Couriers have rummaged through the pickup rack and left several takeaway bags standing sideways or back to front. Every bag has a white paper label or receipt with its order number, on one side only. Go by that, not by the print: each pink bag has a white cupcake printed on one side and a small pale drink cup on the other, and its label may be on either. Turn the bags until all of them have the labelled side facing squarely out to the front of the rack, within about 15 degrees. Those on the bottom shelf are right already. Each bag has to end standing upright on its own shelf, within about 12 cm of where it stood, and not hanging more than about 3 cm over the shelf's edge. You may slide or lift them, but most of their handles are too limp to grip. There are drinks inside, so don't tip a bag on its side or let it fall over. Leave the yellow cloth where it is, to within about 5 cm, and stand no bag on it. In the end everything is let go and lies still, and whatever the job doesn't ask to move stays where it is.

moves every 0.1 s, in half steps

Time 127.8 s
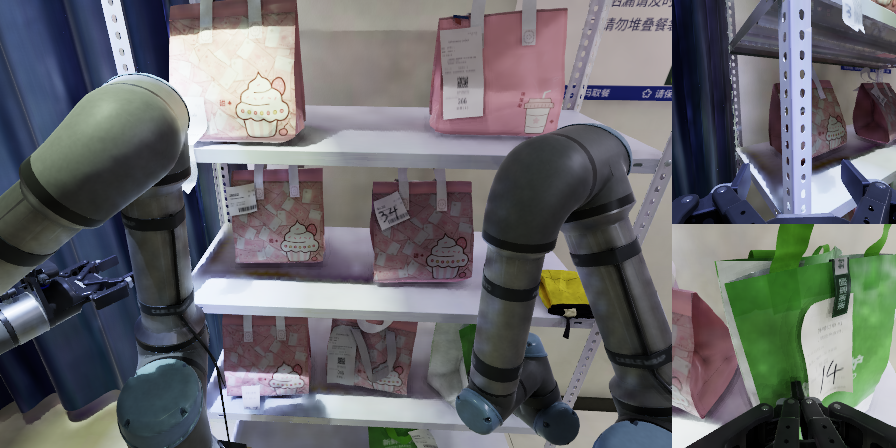C529 R591702435489547588599500512001 L395614419556500583583500444088

R483500510
R485502510
R485502510
R487502508502498500500
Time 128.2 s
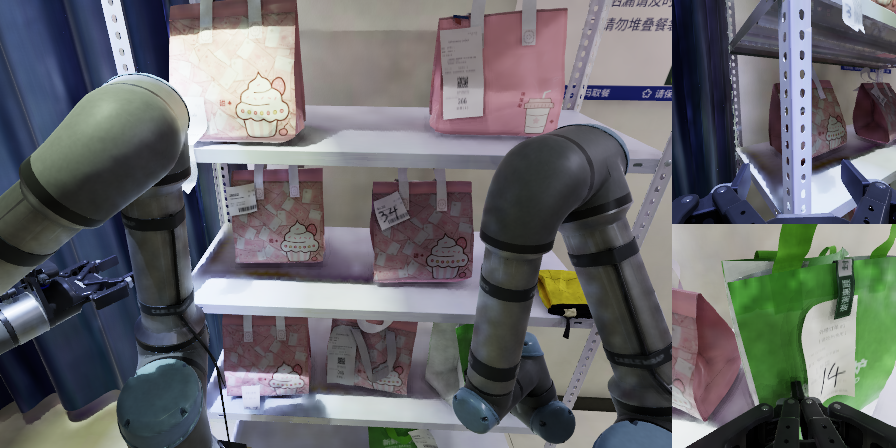C529 R589702436488546588599500513001 L395614419556500583583500444088

R489502507
R491502505
R491500505
R491500505
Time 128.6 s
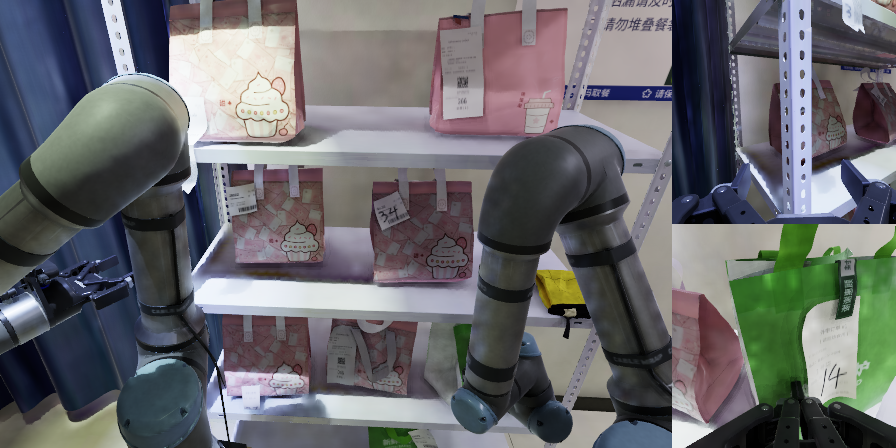C529 R588702437488546588599500514001 L395614419556500583583500444088

R491500505
R491500505
R493500505500498500500
R493500505
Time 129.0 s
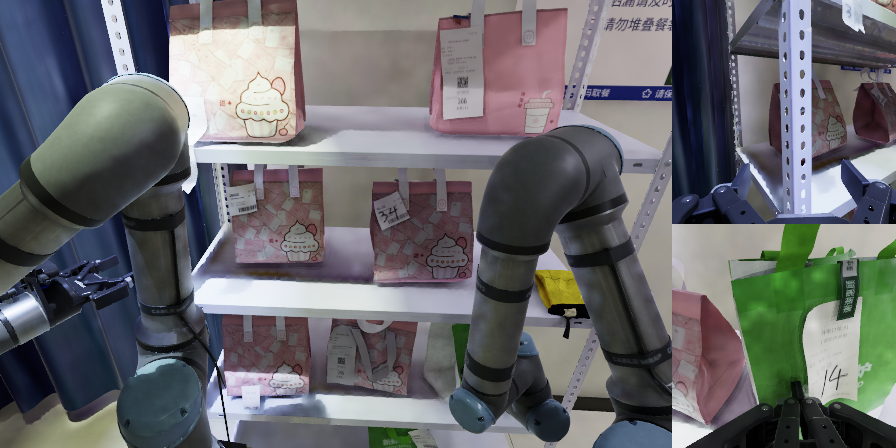C529 R587702437488546588599500514001 L395614419556500583583500444088

R493500505
R493500505
R491500505
R493500505
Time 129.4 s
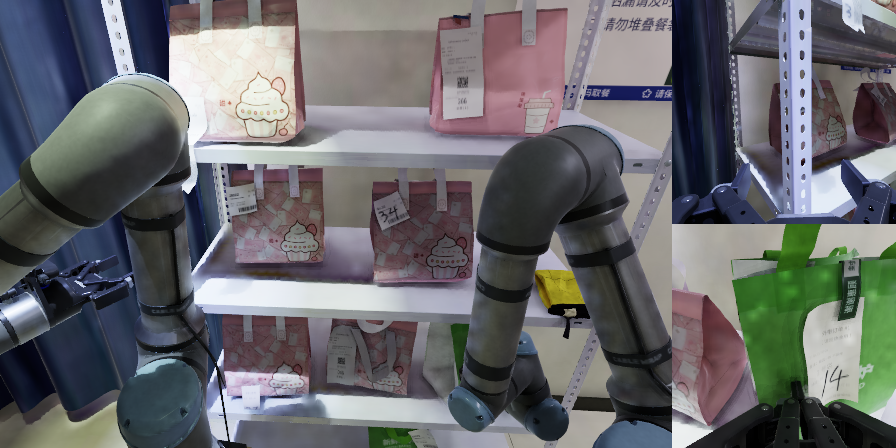C529 R586702438487546588599500515001 L395614419556500583583500444088

R493500505
R495500505
R496500502
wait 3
R489500507502498502500
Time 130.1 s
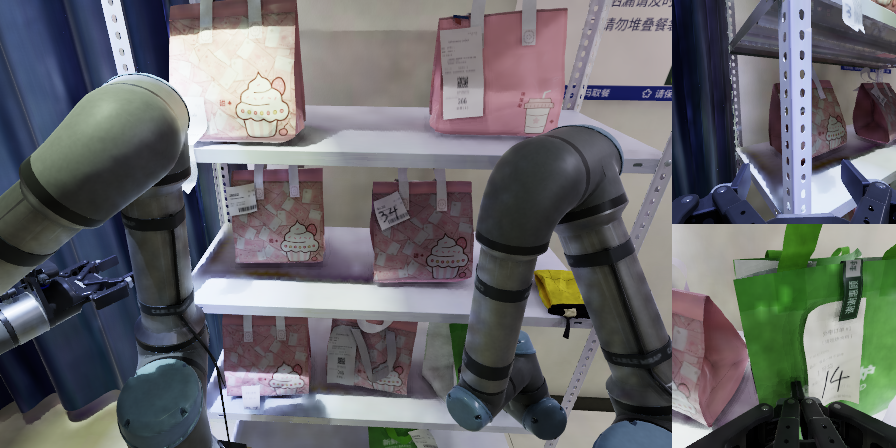C529 R585702438487546588599500515001 L395614419556500583583500444088

R480500515502496502500
R480500515
R474502517502496500500
R470502520504496500500
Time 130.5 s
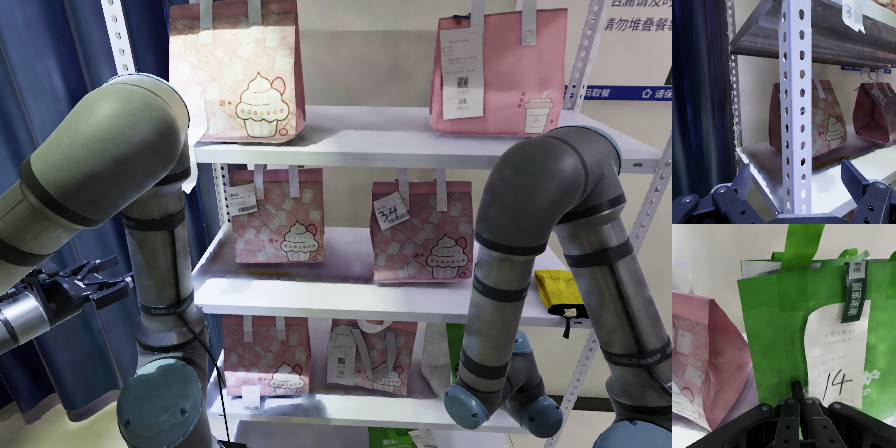C529 R583702440485545588599501516001 L395614419556500583583500444088

R466502522
R463502525504496500500
R468500522
R470500522502496500500
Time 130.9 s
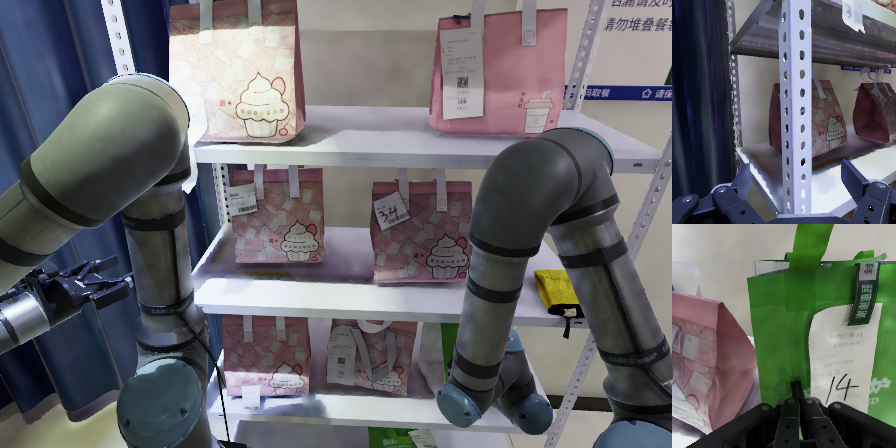C529 R579702443484543589598500517001 L395614419556500583583500444088

R472500521502496500500
R472502521
R472502521502496500500
R474502519
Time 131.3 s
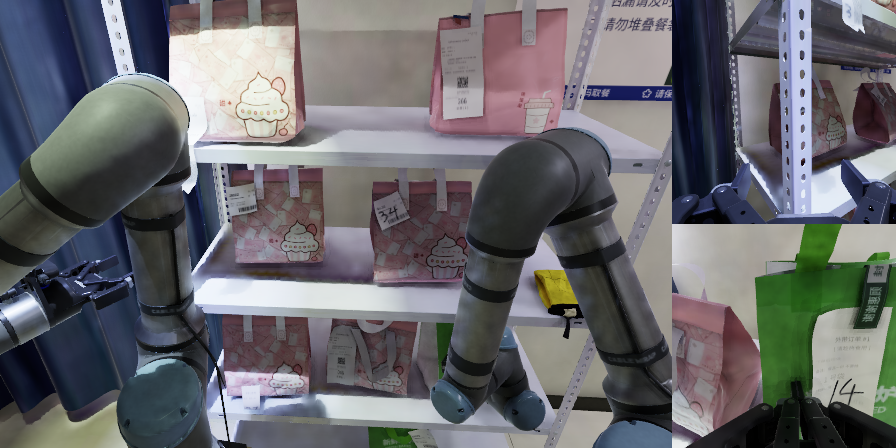C529 R576702445483543589598500519001 L395614419556500583583500444088

R476502519502496502500
R480502515
R482502514
R486500514502496500500
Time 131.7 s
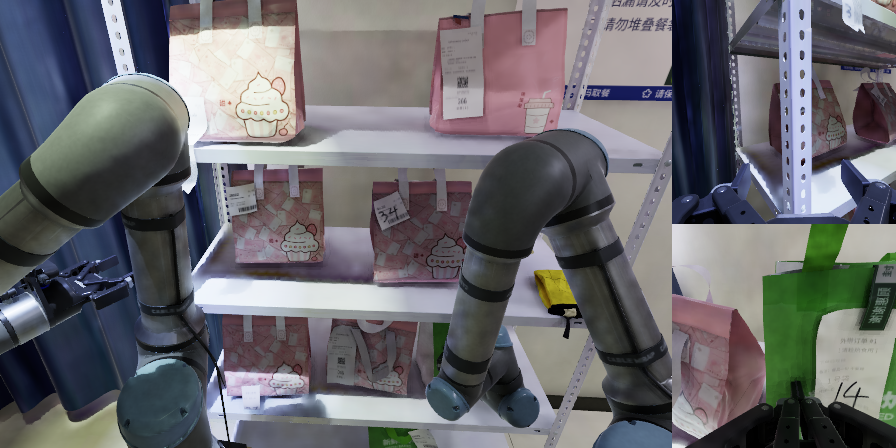C529 R573702447482542589598501520001 L395614419556500583583500444088

R488500514
R487500512
R489502511
R489502509
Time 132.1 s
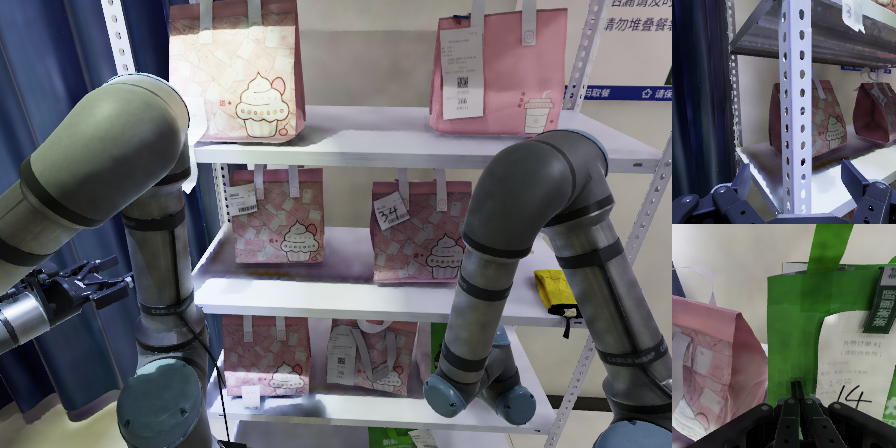C529 R572702449481541589598500521001 L395614419556500583583500444088

R491502509
R493502509
R493502507502498500500
R493502507
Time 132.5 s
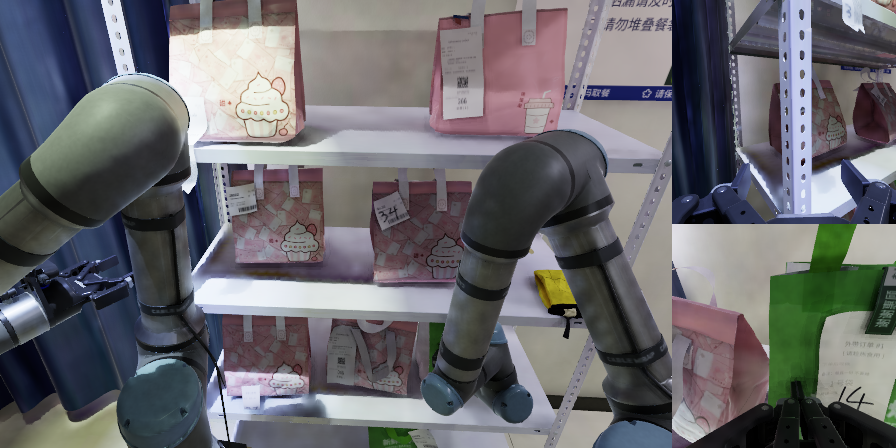C529 R571702450480541589598500521001 L395614419556500583583500444088

R493502507
R495500507
R495500507
R495500507
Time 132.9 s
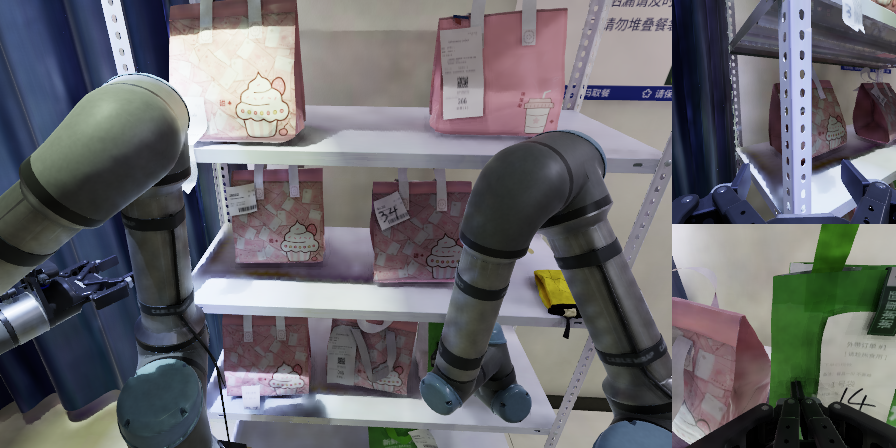C529 R570702451480540589598500522001 L395614419556500583583500444088

R495502507
R495502505
R495502505
R495502505
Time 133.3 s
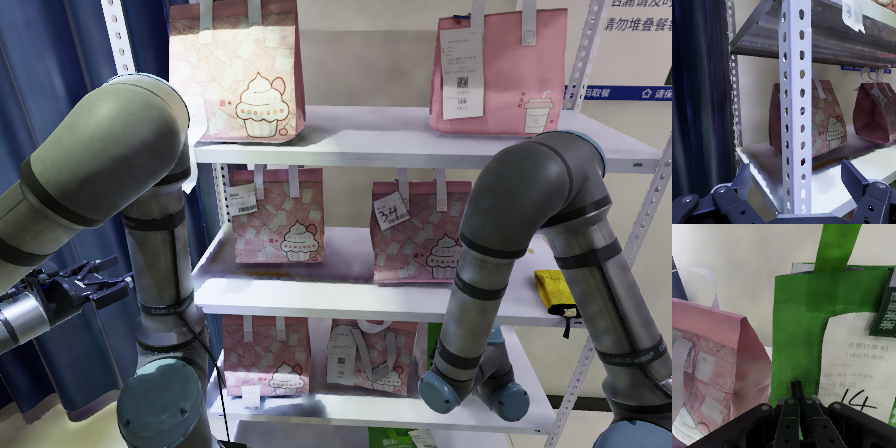C529 R569702451480540589598500522001 L395614419556500583583500444088

R495502505500498500500
R497502504
hold
hold
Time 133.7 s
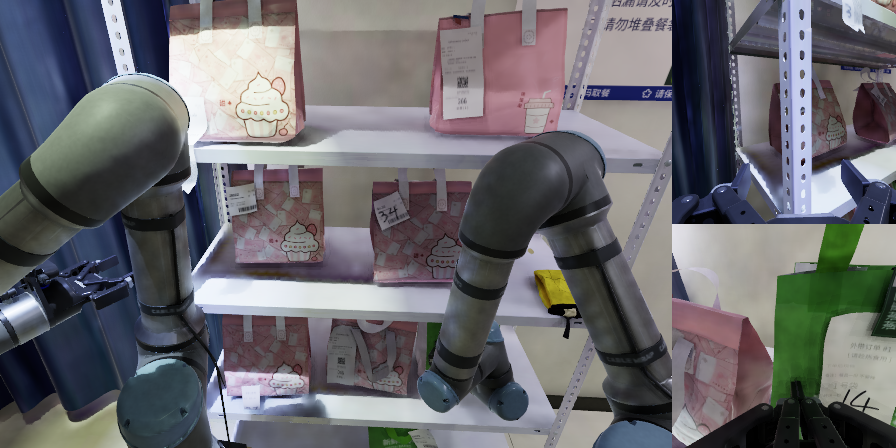C529 R569702452479540589597500523001 L395614419556500583583500444088

hold
hold
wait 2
R505500489
R509500477
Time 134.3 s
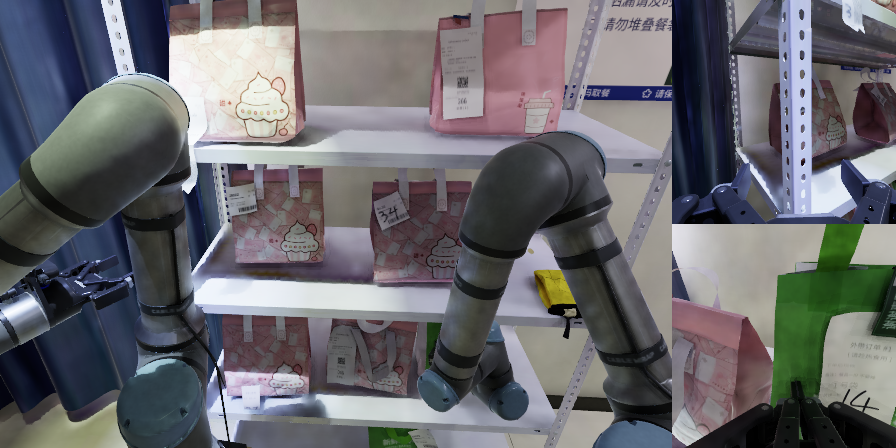C529 R569702452479540589597500523001 L395614419556500583583500444088

R514500466
R517500460
R519498455
R518498462
